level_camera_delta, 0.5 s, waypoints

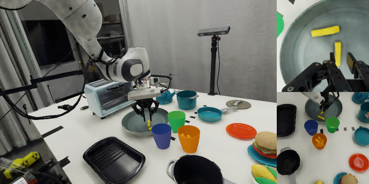R -13 371 654, 0 100 0, -100 0 6, 28. Camera 414, -5 32 94, 99 16 0

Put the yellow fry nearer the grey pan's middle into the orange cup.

R502518501500499500501
